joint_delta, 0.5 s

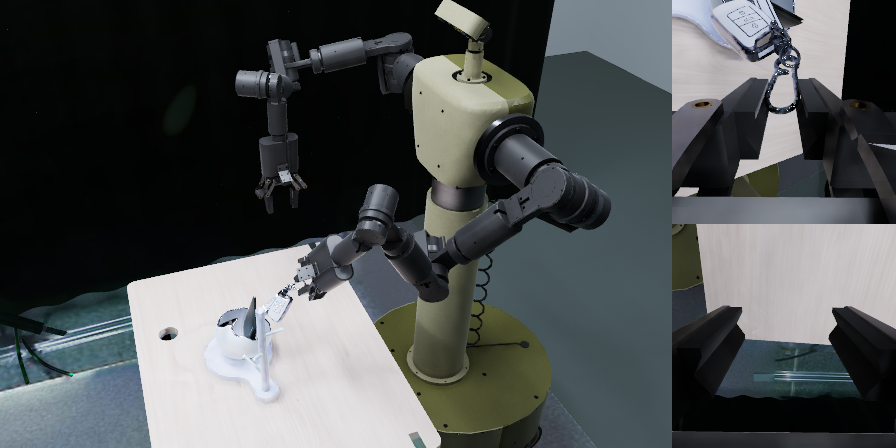R joints -10 79 30 -77 72 114 -35, 418 -188 240, 0 0 -100, 100 7 0, 56. L joints -122 -115 98 -114 -19 124 -36, 465 141 241, 21 -61 -76, 1 -78 62, 19. Camera 787 1239 1186, -28 -78 -56, -94 34 0

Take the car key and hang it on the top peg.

R500500500500500500500502 L429492502501611585080487
